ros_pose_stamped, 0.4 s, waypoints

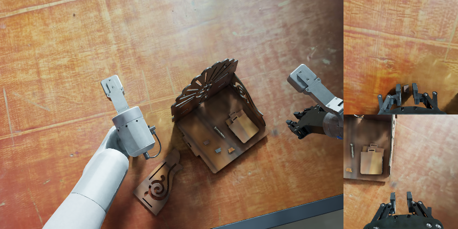R 343 -288 116, 35 24 -91, 57 -82 0, 21. L 387 96 19, 18 6 -98, 30 -95 0, 21. Camera 143 44 1075, 26 -5 -96, -17 -98 0
right_pose: {position: {x: 0.3433, y: -0.2882, z: 0.1162}, orientation: {x: -0.931, y: -0.294, z: -0.208, w: 0.063}}
right_gripper: {position: 0.0205}
left_pose: {position: {x: 0.3868, y: 0.0962, z: 0.0186}, orientation: {x: -0.984, y: -0.151, z: -0.096, w: 0.014}}
left_gripper: {position: 0.0208}

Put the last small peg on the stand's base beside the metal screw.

right_pose: {position: {x: 0.3433, y: -0.2880, z: 0.1162}, orientation: {x: -0.931, y: -0.293, z: -0.208, w: 0.062}}
right_gripper: {position: 0.0210}
left_pose: {position: {x: 0.3871, y: 0.0968, z: 0.0130}, orientation: {x: -0.984, y: -0.151, z: -0.097, w: 0.015}}
left_gripper: {position: 0.0218}
